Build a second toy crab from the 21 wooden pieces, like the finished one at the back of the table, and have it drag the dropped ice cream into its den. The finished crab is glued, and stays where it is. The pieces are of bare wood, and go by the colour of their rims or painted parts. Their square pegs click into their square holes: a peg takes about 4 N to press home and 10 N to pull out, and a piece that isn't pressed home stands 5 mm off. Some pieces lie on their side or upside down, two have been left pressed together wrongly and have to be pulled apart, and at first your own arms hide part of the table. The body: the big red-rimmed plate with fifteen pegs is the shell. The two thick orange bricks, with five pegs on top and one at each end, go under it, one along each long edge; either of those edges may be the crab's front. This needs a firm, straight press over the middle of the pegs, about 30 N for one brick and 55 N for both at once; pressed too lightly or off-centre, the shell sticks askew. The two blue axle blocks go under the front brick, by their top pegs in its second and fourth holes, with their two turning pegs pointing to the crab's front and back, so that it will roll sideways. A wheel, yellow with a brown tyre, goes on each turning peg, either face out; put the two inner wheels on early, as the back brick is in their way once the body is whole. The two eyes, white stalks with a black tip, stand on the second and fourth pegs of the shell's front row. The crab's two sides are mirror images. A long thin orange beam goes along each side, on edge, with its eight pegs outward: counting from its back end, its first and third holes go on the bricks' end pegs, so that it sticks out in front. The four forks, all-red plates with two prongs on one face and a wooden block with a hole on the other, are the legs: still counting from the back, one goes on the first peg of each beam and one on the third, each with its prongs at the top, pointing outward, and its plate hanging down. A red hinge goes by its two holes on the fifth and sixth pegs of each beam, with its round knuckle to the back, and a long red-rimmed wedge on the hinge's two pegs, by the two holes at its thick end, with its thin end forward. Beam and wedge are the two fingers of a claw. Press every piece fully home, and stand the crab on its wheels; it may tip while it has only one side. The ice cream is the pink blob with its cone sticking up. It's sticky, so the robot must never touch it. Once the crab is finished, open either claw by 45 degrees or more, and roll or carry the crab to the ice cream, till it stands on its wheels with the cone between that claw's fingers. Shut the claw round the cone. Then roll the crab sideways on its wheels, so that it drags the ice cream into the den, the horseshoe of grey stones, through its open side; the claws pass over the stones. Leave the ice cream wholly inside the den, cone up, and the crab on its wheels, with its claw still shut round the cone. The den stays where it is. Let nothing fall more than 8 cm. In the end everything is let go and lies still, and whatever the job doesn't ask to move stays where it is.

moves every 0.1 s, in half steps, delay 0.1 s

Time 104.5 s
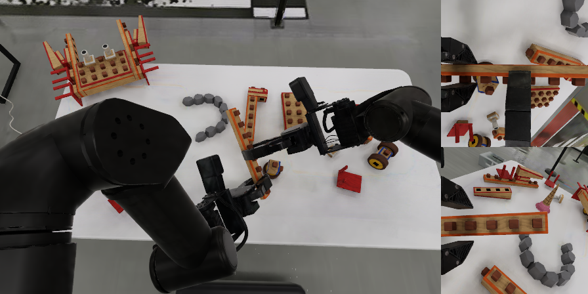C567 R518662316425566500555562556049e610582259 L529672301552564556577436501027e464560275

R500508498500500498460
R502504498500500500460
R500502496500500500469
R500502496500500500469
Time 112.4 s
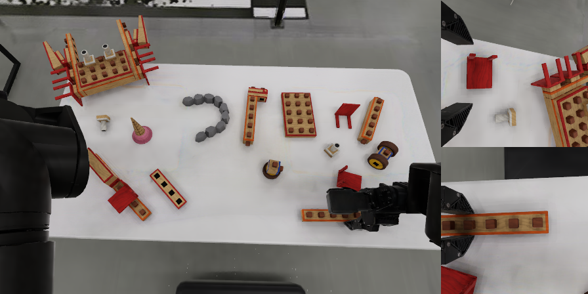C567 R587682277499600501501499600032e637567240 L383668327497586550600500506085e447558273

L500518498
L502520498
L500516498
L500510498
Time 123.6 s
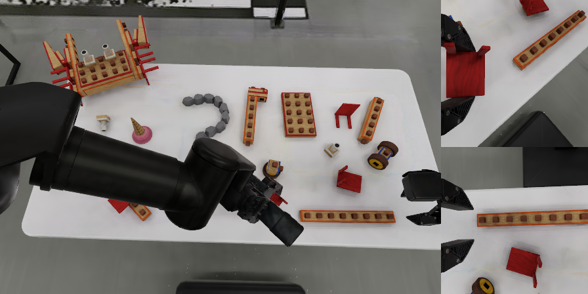C567 R613659279500600501501499600045e649558214 L533672284541591507442532425066e440561271

L559504481479468493490
L561504483479468493490
L561504481479468491490
L559506483479466491490
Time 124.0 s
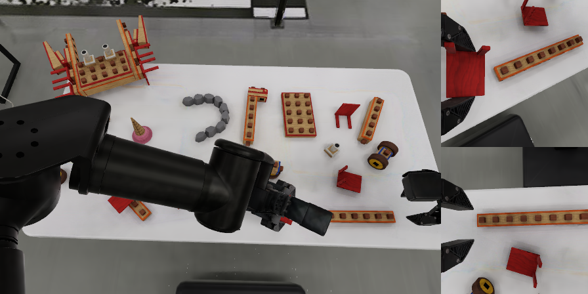C567 R613659279500600501501499600045e649558214 L544673280544590503463521410066e446570272

L555506483479468493490
L538502489486480496490
L531502492490484497490
L531502492489482495490
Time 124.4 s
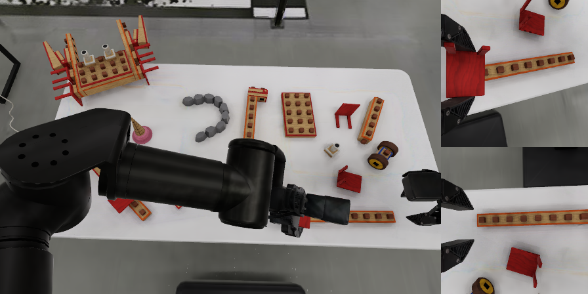C567 R613659279500600501501499600045e649558214 L553674278547588501481511402066e451578271

L532504490487482494490
L525504493490484497490
L521506495494490497490
L515508494494494497490
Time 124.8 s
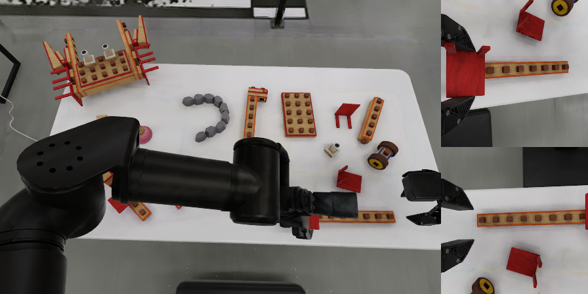C567 R613659279500600501501499600045e649558214 L558675276549587500492505400066e453582271

L513510496494492499490
L515510496496492500490e507526491
L515510496496494498490e505526491
L509508495496496498490
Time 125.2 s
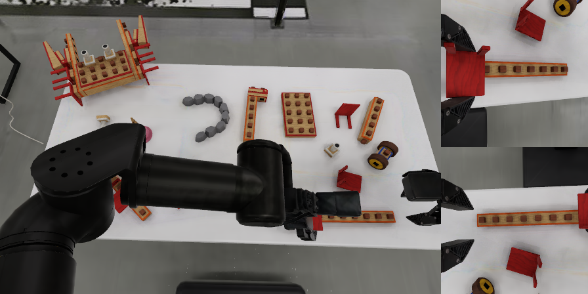C567 R613659279500600501501499600045e649558214 L560677275550587500497502400066e455585270

L506502499
L506500501
hold
hold
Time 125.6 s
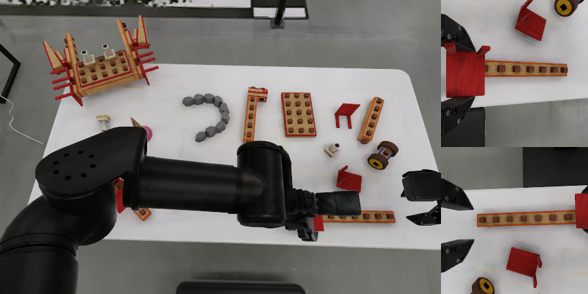C567 R613659279500600501501499600045e649558214 L561678275550587500498501400066e455587269

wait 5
L494502499
L490506499
L490508499
L493510495
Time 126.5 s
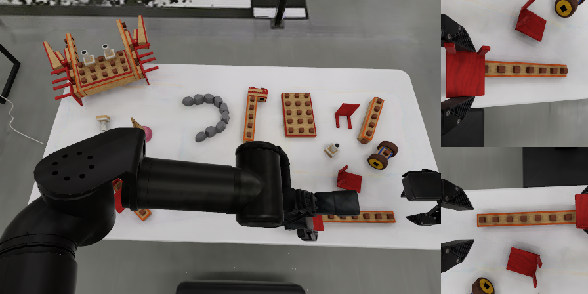C567 R613659279500600501501499600045e649558214 L560678275551586500498501400066e455587269

L496508498
L496510498
L496510500
L496510500
